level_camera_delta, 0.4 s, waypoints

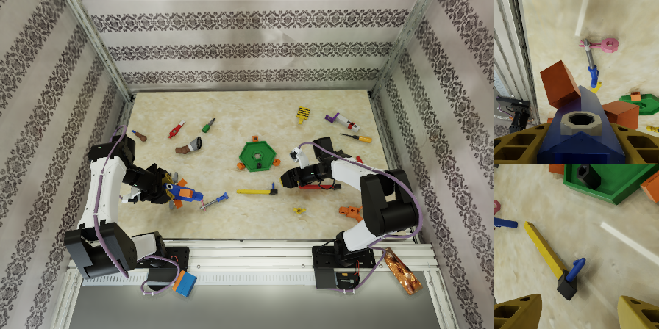R 126 899 433, -71 70 11, 65 58 48, 53. L -259 779 344, 55 84 2, -20 11 97, 38. Camera 966, -2 87 49, 100 2 0

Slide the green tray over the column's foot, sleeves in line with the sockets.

R520495565562466488501 L500500499500500500462
